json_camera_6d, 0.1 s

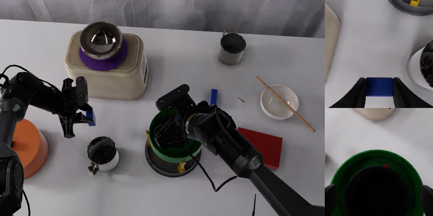R 38 36 850, -28 -2 96, 85 -48 23, 95. L -210 18 950, 50 29 82, 12 91 -39, 29. Camera 981, 0 -44 -90
{"right": {"position": [0.038, 0.036, 0.850], "rotation": [-0.459, -0.876, -0.147, 0.845, -0.481, 0.233], "gripper": 0.095}, "left": {"position": [-0.210, 0.018, 0.950], "rotation": [0.859, -0.294, -0.420, 0.122, 0.912, -0.391], "gripper": 0.029}}

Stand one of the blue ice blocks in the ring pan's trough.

{"right": {"position": [0.058, 0.011, 0.844], "rotation": [-0.364, -0.921, -0.139, 0.898, -0.386, 0.211], "gripper": 0.089}, "left": {"position": [-0.183, 0.017, 0.917], "rotation": [0.864, -0.303, -0.403, 0.147, 0.916, -0.374], "gripper": 0.000}}
